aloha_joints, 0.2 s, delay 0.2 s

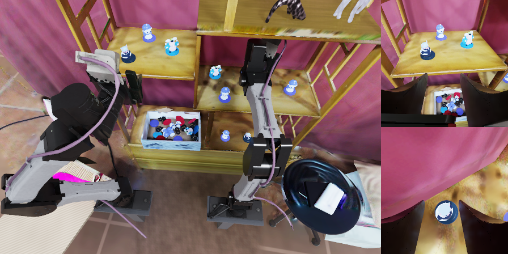R joints 3 94 94 -20 33 11, 481 -291 340, 82 -50 -28, -52 -85 -1, 59. L joints -60 49 87 -30 -55 7, 209 147 505, 99 -8 8, -8 -100 -1, 58. Camera -196 -47 900, 54 3 -84, 8 -100 1
[-1.050, 0.858, 1.512, -0.516, -0.960, 0.122, 0.67, 0.051, 1.636, 1.643, -0.348, 0.568, 0.192, 0.68]

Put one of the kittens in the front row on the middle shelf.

[-1.050, 0.858, 1.512, -0.516, -0.960, 0.122, 0.67, 0.044, 1.633, 1.618, -0.335, 0.554, 0.179, 0.69]
